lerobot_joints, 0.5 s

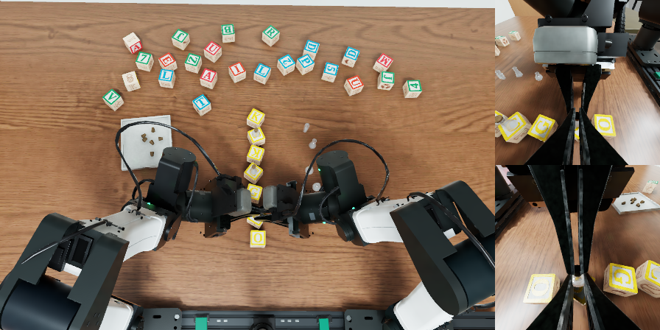R joints 26 102 26 28 -56 -43, 213 4 45, -2 90 -43, 100 2 -1, 14. L joints -22 91 24 19 58 43, 213 19 77, 3 -91 -40, -100 -3 1, 7. Camera 20 42 877, 34 -1 -94, 0 -100 2
{"right_j1.pos": 26.1, "right_j2.pos": 101.8, "right_j3.pos": 25.6, "right_j4.pos": 28.2, "right_j5.pos": -56.3, "right_j6.pos": -43.1, "right_grip.pos": 15, "left_j1.pos": -21.7, "left_j2.pos": 91.4, "left_j3.pos": 23.6, "left_j4.pos": 18.8, "left_j5.pos": 58.3, "left_j6.pos": 43.4, "left_grip.pos": 8}

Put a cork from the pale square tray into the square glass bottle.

{"right_j1.pos": 26.1, "right_j2.pos": 101.8, "right_j3.pos": 25.6, "right_j4.pos": 28.2, "right_j5.pos": -56.3, "right_j6.pos": -43.1, "right_grip.pos": 10, "left_j1.pos": -22.2, "left_j2.pos": 92.7, "left_j3.pos": 23.1, "left_j4.pos": 20.5, "left_j5.pos": 57.8, "left_j6.pos": 44.2, "left_grip.pos": 3}
